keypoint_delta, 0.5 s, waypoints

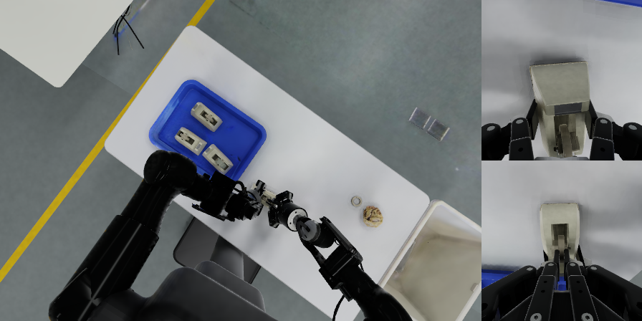R 105 927 -116, -38 90 20, -45 0 -89, 8. L 69 968 -98, 33 94 3, 44 -18 88, 50. Camera 1003, 0 100 3, 100 0 0

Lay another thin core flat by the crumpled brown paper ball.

R502464504500499497505499512 L498501500480508463516493536
